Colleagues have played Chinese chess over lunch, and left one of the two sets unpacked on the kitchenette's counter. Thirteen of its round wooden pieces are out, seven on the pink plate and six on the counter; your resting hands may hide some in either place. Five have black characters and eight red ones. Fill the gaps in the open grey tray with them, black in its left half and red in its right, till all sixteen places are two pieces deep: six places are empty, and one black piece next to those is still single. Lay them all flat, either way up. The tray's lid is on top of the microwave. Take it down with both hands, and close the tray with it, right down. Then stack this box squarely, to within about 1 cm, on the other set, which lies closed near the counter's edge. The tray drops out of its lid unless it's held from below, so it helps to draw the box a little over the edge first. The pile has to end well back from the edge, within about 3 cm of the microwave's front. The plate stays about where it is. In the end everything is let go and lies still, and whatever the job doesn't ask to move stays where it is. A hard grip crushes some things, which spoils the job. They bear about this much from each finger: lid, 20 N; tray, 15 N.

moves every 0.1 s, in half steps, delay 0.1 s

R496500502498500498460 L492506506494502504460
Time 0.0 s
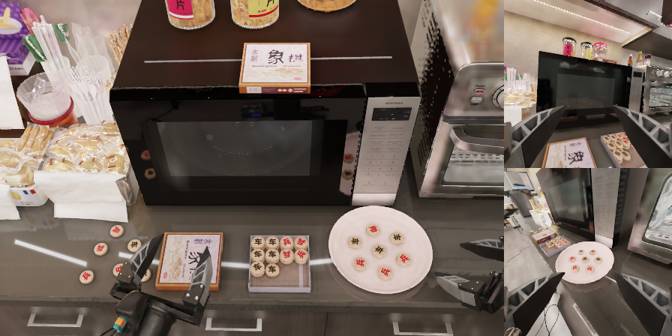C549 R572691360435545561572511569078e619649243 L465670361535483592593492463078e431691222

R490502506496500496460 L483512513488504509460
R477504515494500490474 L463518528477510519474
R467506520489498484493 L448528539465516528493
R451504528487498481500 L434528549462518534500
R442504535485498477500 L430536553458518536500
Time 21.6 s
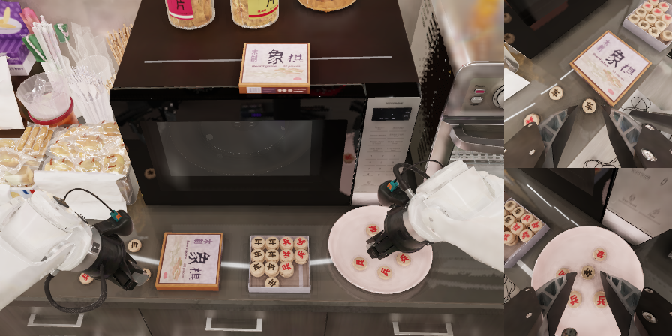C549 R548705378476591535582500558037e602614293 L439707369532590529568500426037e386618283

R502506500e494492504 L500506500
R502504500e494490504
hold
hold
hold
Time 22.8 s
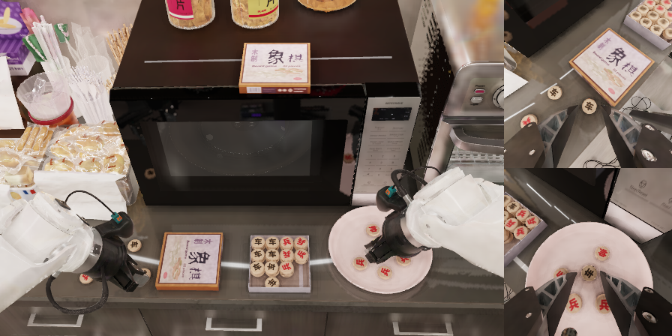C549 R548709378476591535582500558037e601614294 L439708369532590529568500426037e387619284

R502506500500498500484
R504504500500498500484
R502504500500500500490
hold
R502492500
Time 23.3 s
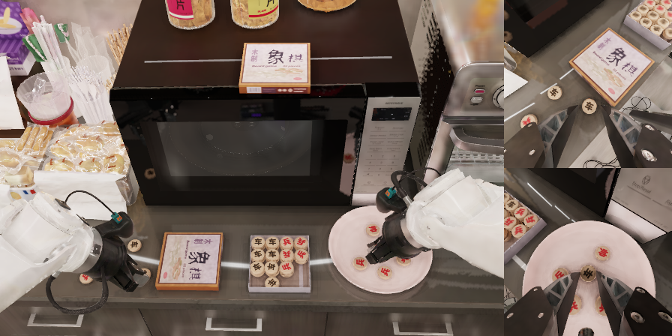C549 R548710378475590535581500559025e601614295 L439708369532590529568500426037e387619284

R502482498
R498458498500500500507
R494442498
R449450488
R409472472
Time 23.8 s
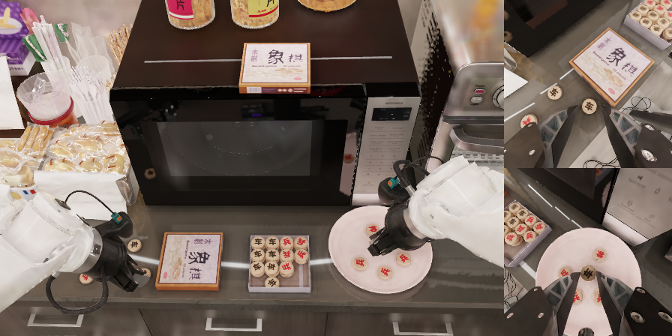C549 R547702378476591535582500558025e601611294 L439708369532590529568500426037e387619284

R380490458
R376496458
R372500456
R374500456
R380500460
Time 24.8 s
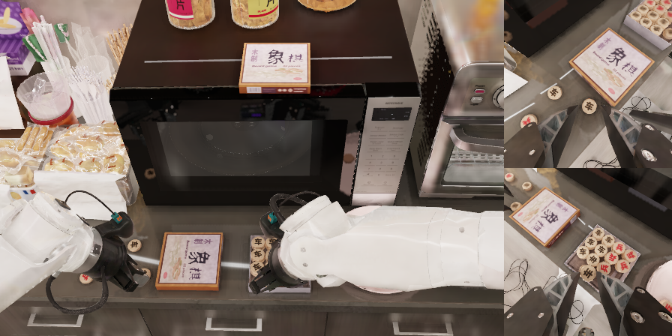C549 R499702362476591534581500558025e581611308 L439708369532590529568500426037e387619284

R500514502
R500512500
R500508500
hold
hold
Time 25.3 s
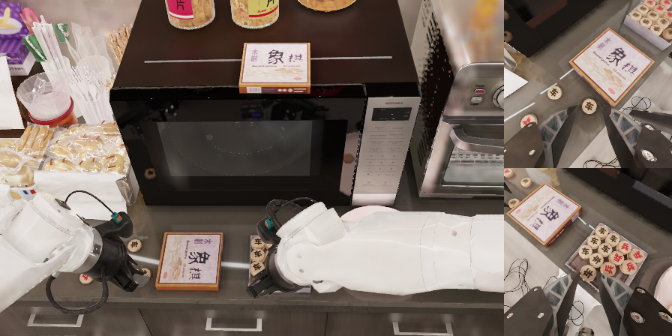C549 R499705362475591534581500558025e580612309 L439708369532590529568500426037e387619284

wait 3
R500504500
R500506500 L498506500
R500508500 L498512500
R500506500 L498516500
R500506500 L500514498
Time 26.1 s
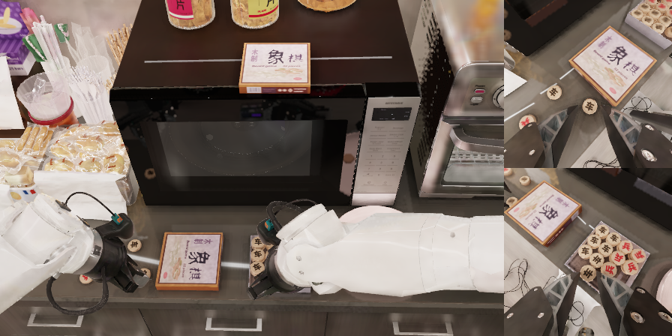C549 R498706362475591534581500558025e580613309 L439710369532590529568500426037e387619284

R500504500 L500510498
R500504500 L500508500
L500506500500500500484
L500504498500500502484
R500500500500500500514 L500502498500500500490
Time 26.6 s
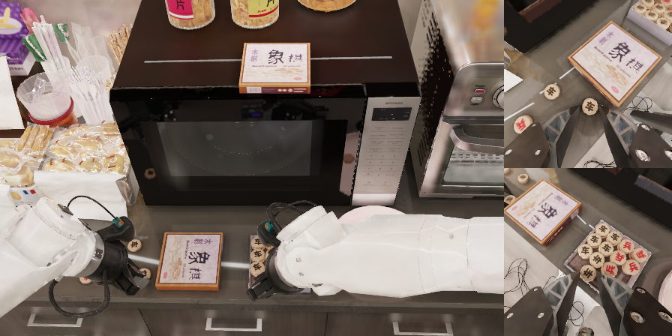C549 R498707362475591534581500558025e580613309 L439712369531590529568500427028e387619285

hold
R500490500500500500496 L502492498
R500480500500500500491 L500482498
R506466502500500500495 L500456500500500500507
R514456503 L502436500
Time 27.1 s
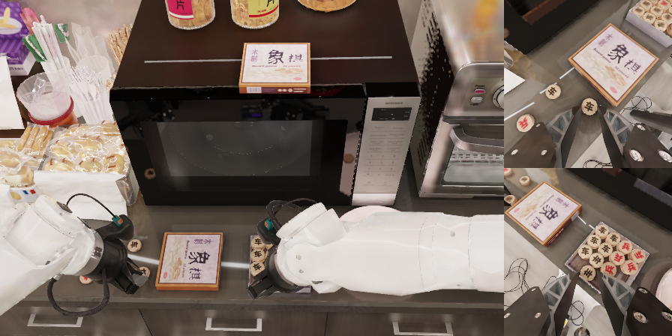C549 R498706362475591534581500558028e580613309 L439710369531591529568500427025e387619284

R547468510500494500510 L548442498
R575484514500488502510 L592462492
R601496521500488500506e574516456 L623484482
R605498521500488500500 L627496482
R605498523500490502500 L631502478
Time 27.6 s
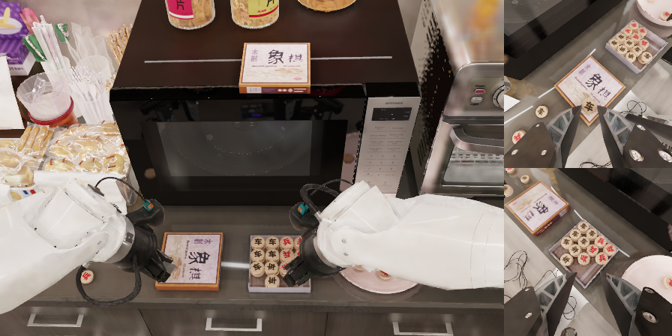C549 R514700365472591532575500566037e592611301 L457699368531590529569500427025e390615289

R609500523500490500500 L631500480
R599504521500490500500 L625500482
R589506518500490500500 L617500484
R559516513 L584512488
R535526510 L552524492
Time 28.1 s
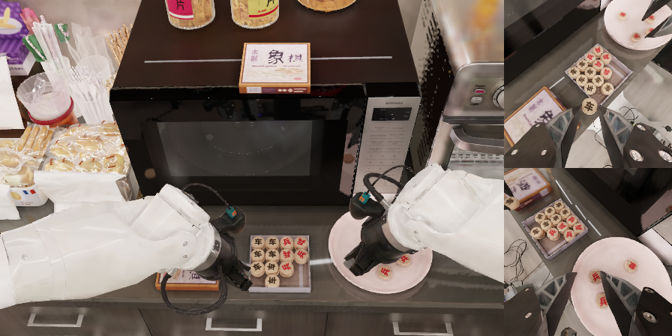C549 R537701370469591528567500574037e603613293 L488700363531591529568500427025e403613304

R512526501 L520526499
R506522498e494496504 L508518500
R502514500e494492504 L498512502
R502510500 L500512500e506492504
R500504502 L500506500e506490502
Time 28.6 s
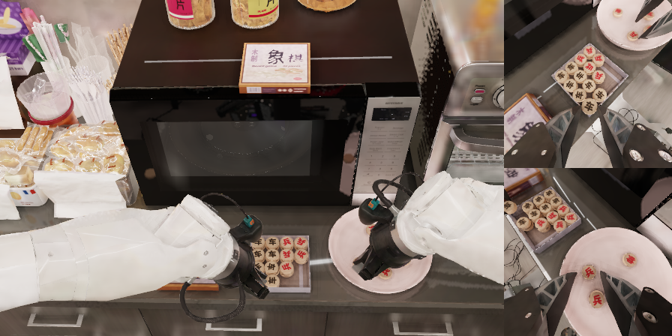C549 R539706370468591528567500574037e602614293 L492705363531591529568500427025e408614308

hold
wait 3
L500502500
L500504498
R502506500 L500506498
R502512500 L500508498
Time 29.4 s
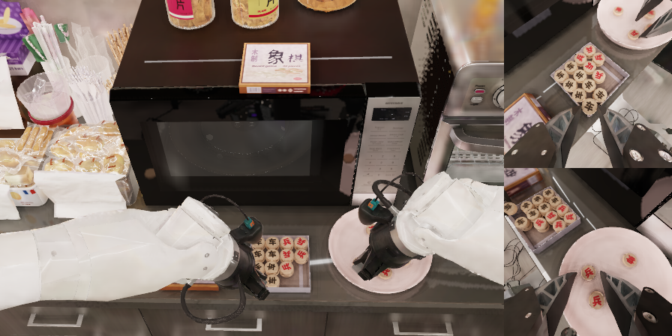C549 R539707370469591529567500574037e602614293 L492706363531590529568500427025e408613308

R502516500 L498510500
R500514500 L498510500
R500510500 L500508500
R500508500 L500506500
R502504502500500500484 L500504500
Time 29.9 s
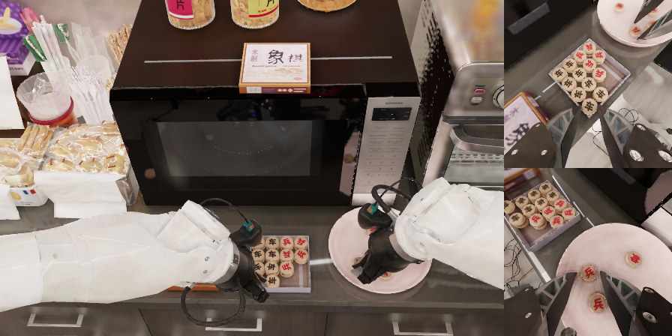C549 R539710370468591528567500574037e602615294 L492708362531591529568500427025e408614308

R502502502500500500484
R500500500500500500490 L500502500500500500514
hold
R500490498 L500492498500502500496
R500480498 L498484498500502502492
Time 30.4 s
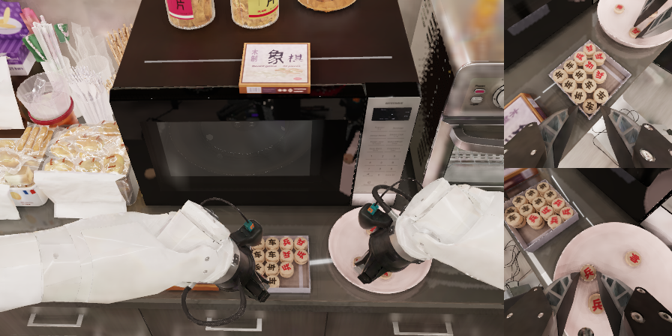C549 R540710371469591529567500574025e602615294 L492708363532590529568500427034e408614308

R498472500500500500506 L490462502
R498470500 L482444507
R494464500 L443458521502496498510
R494460500 L405484529500494498510
R472466499 L381500534500492500506
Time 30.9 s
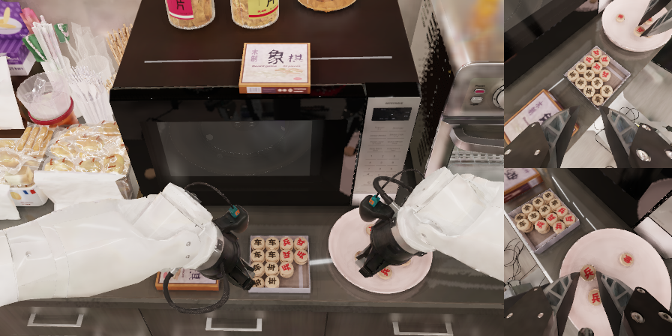C549 R540704370469591528567500574025e602613293 L484700365531591529568500427034e403611303

R454476496e483480513 L380496538502492500500
R440488493e473482521 L378496536500492500500
R438494493 L378498538500492500500
R436498493 L378498538502492500500
R434498491 L378496538502492500500
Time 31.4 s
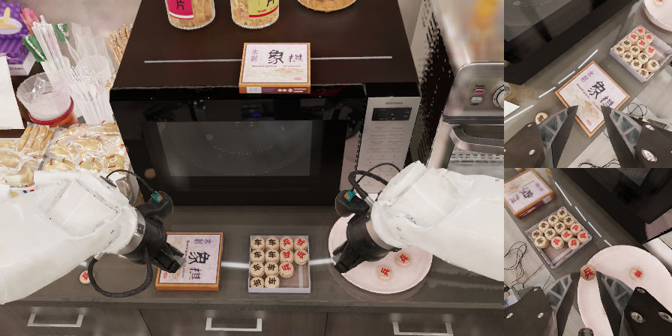C549 R528700370469591529568500573025e597609296 L453700373529591530572500430038e392614291

R440500493 L378496538500492498500
R444502493 L376496540500492498500
R454504494 L380502538502492500500
R462506498 L388506535502492502500
R476510499 L427524521
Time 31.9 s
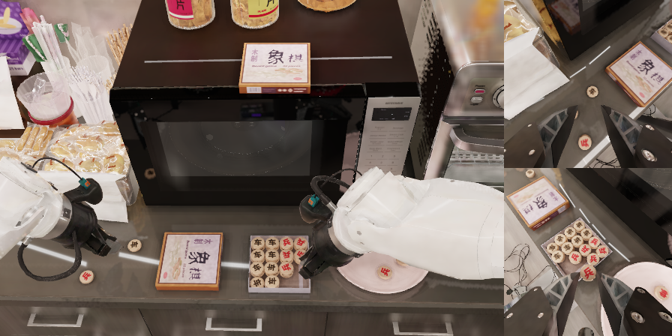C549 R515701368469591528567500574025e591610302 L423700382528591532575500434038e389615287

R486512501e484494509 L463540512
R494514500e488494507 L490534502
R500516500 L496520502
R500512500 L502510504
R502512500 L502510502
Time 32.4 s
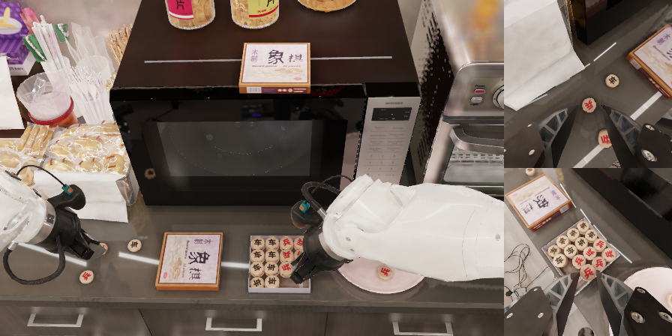C549 R512704368469591528567500574025e588610304 L416708384527591532576500435038e390617289

R502506502 L500504502
hold
L502496504
L502496502
L502498502
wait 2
R500502498
R502504496
R502506496 L500506500
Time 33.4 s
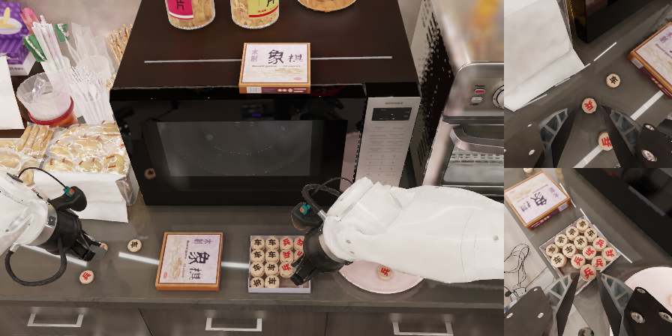C549 R512705368469591529567500574025e588610304 L416709384527591532576500435038e390618290

R502506498 L500512500
R500506498 L498514500
R500508498 L498512500
R502506500 L498510500
R502506502 L500508500
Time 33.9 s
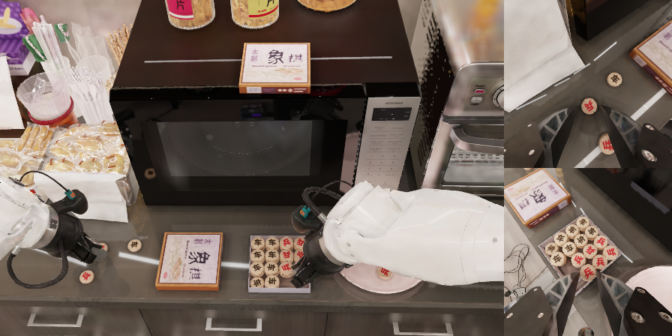C549 R512706368469591528567500574025e588611304 L416711384527591532576500435038e391618290

L500506502500500500483
L500502500500500500483
R498500498500500500514 L498500500500500500490
hold
R500490498 L498490500
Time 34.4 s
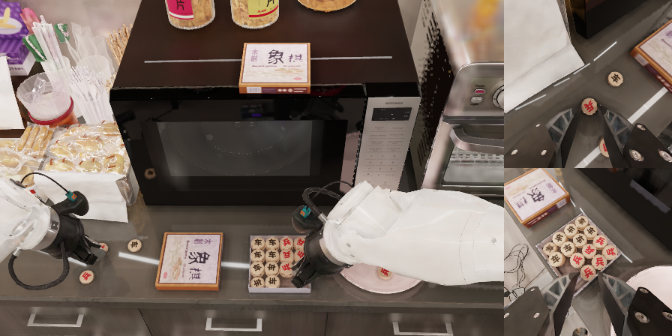C549 R513707368469591529567500574033e588611304 L416712384527591532576500435025e391619290

R500480498500500500491 L498480500
R500472500500500500490 L500458500500500500506
R500470500500500500494 L502442498
R512472499500500502509 L544450490
R526474497500502502509 L585468476
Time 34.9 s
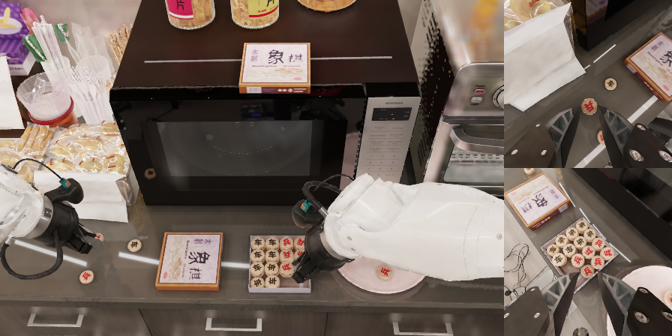C549 R513702368469591528567500574030e589609303 L417702384527590533577501436025e390616289

R546484498500504500506 L621486466e494508494
R556494495 L627494468e500512504
R564500495500506500500 L630504462
R566498493500506500500 L628502464
R566498493500506500500 L630502464
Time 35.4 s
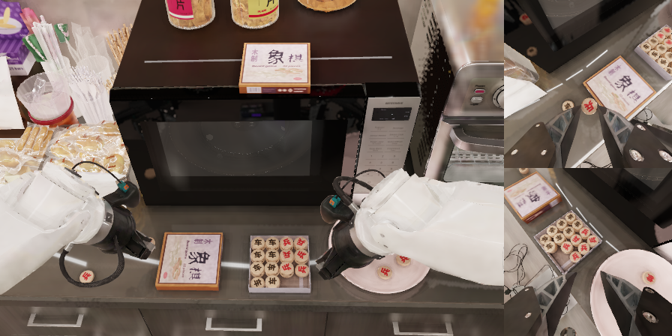C549 R525700367470591530569500572037e596608297 L446699377527590533577500436025e391616290

R568498495500506500500 L628504462
R566500495500506500500 L628504462
R566500495 L626502464
R560502493498506500500 L627502466
R556502495498506500500 L627502466
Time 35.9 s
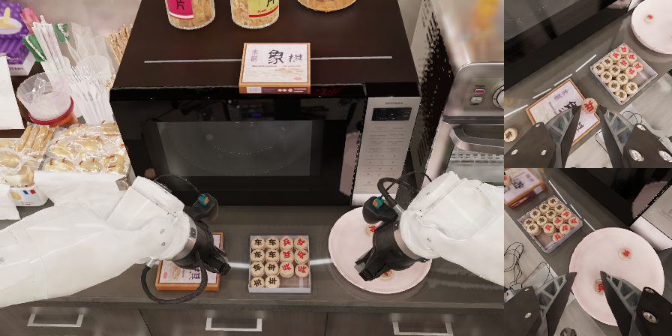C549 R541700366471591531572500569037e605609288 L478699369527590533577500436025e401615301

R542508496 L619502466
R536516498502504500500 L613504469
R520518499 L579516478
R512520497e498496502 L549526488
R504518500e494496506 L518526497e515524513
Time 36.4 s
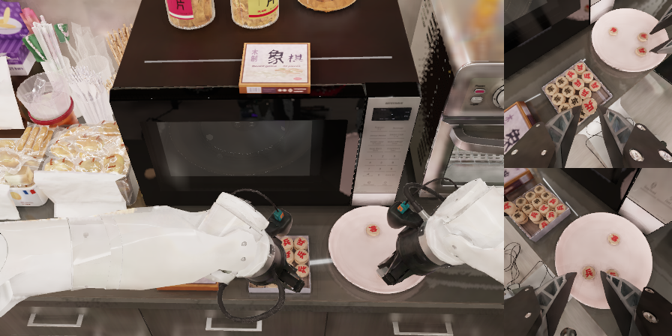C549 R550703366472591532574500567037e608610284 L504701362528590533576500435025e416613313

R502516500 L506522498e502522506
R500514500 L498516500
R502512500 L498512502
R502506500 L498506502
L498504500
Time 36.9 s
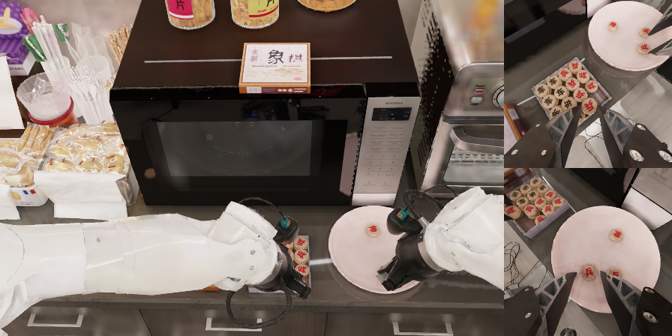C549 R550707365472591531574500567037e607611285 L506705362528590533576500435025e418616315

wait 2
L498504498
L500506496
L500508496
L500510498
R500506502 L500508498
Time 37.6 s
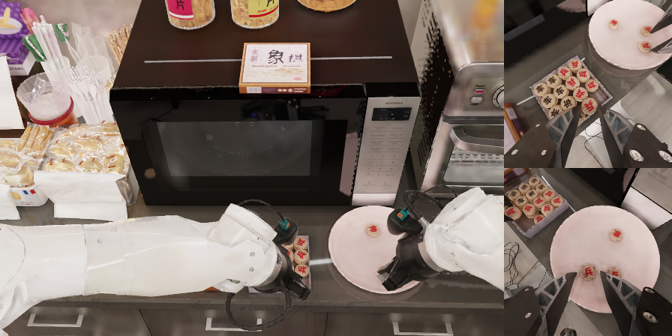C549 R550707365472591532574499567037e607611285 L506706362528590533576500435025e418617315

R500512502 L500508498
R500514502 L500506500
R502514500 L500508500
R502512500 L500504500
R502510500
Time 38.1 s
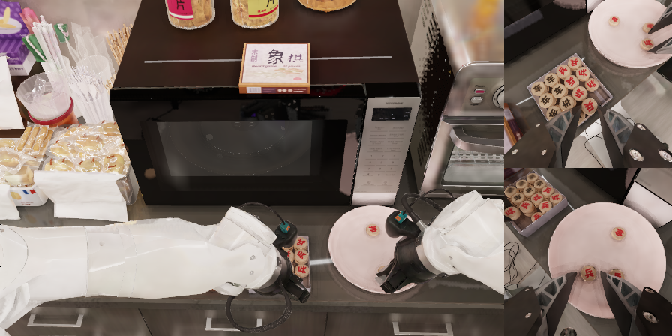C549 R550709365472591532574500567037e607611286 L506708362528590532576500435025e418618315

R502506500500500500483
R502502500500500500483 L500500498
R502500502500500500490 L500500498500500500514
hold
R500492500 L500490498500500500496
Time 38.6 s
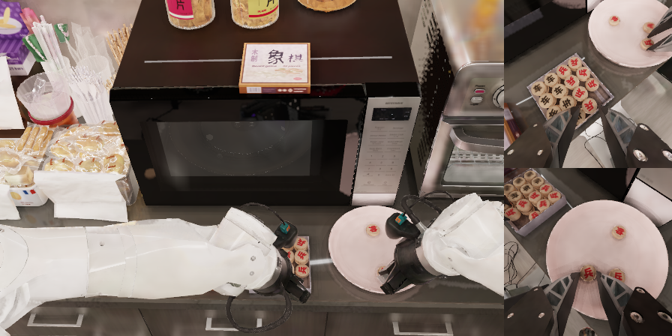C549 R550710366472591532574499567024e607612287 L506708362528590533576500435033e418617315

R500482498 L500480498500500500491
R500472498498500500507 L490460500
R498470500 L480446503
R492462502 L436462509500500500510
R488456501 L398486509500500500510
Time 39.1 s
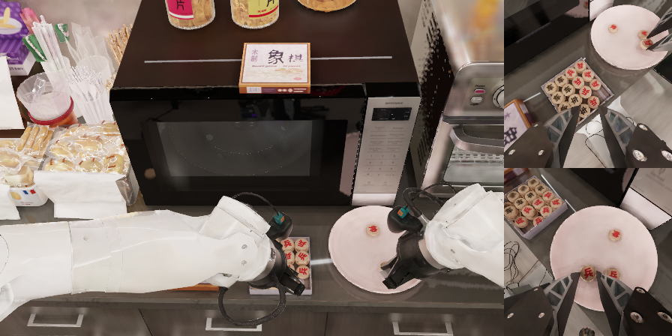C549 R550706365473591531574500567024e607610286 L504701361527591532576500435028e416614313

R466466502502498502500 L374500510500498500506e407522432
R446480505502496502500 L378498508e414526428
R432492503500492502500 L374500510
R428496503500492500500 L374500510
R430498505 L372500510
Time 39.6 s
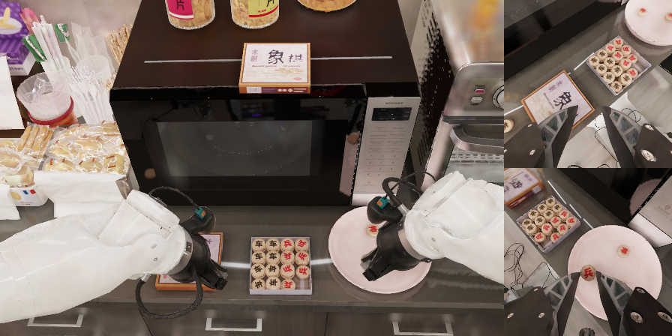C549 R540700366471591530572500569024e603607289 L471700364528591532575500434037e394619294

R428498505500494500500 L372498512
R430498505500494500500 L370498512
R430498505500494500500 L370498512
R434498505500494500500 L370498512
R440500505500494500500 L371498514
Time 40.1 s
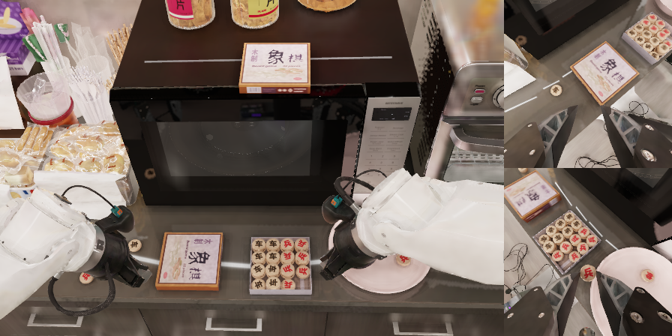C549 R523700367470591529569500572024e594606298 L438700366528591532575500434037e384622278

R450504504 L377504514
R458506504502496502500 L381510514
R472510503 L420526508
R484514503 L458538506
R492516502 L488534499
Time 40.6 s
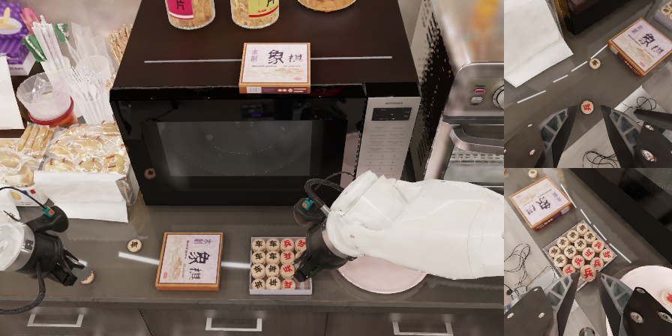C549 R513702368469591528567500574024e588607303 L413703369528590532576500435037e381624272

R496514500 L494522500
R500512502 L500512502
R500512502 L498512502
R500508500 L500506502
R502502500
